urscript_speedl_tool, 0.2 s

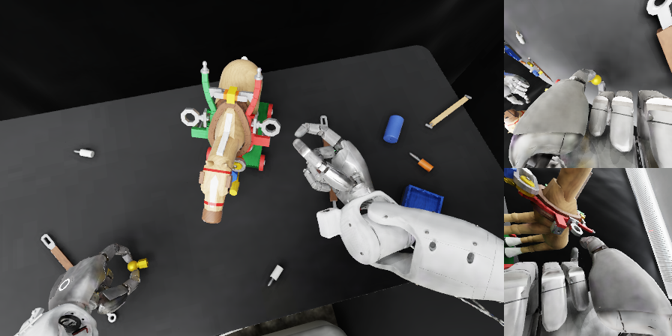R 82 528 246, -90 -28 34, -17 -50 -85, 16, tips -38 -88 192, -35 -109 191, -18 -80 94, 2 -81 88, 23 -81 82. L -242 691 33, 38 91 17, -62 10 78, 17, tips -37 87 192, -38 114 194, -17 77 97, 3 78 91, 24 78 85. Camera 727, 0 94 34, 100 0 0

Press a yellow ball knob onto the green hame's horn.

speedl(in_tool([0.000, 0.000, 0.000, 0.00, 0.00, 0.00]), a=5) # right
rq_move(204) # right
set_thumb([0.000, 0.000, 0.000]) # right
set_index([0.000, 0.000, 0.000]) # right
set_middle([0.000, 0.000, 0.000]) # right
set_ring([0.000, 0.000, 0.000]) # right
set_little([0.000, 0.000, 0.000]) # right
speedl(in_tool([-0.027, -0.005, -0.069, 0.00, 0.00, 0.00]), a=5) # left
rq_move(255) # left
set_thumb([0.000, 0.000, 0.000]) # left
set_index([0.000, 0.000, 0.000]) # left
set_middle([0.000, 0.000, 0.000]) # left
set_ring([0.000, 0.000, 0.000]) # left
set_little([0.000, 0.000, 0.000]) # left
